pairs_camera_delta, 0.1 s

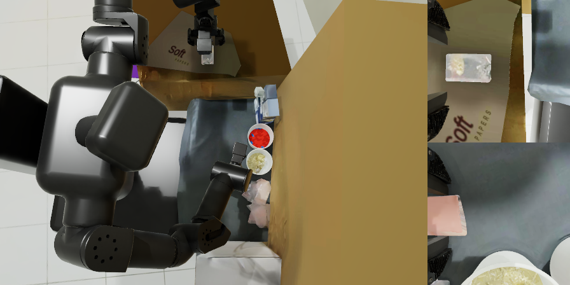R 74 142 1430, 3 8 100, 96 27 -5, 54. L -27 -377 1303, 1 20 98, -100 1 1, 63. Camera 1436, 0 -20 -98

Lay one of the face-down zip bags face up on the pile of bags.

R: position x=+0 y=-1 z=+0 grip=-11 | L: position x=+0 y=+0 z=+0 rotation rx=-0.1 ry=+0.0 rz=+0.0 grip=+1
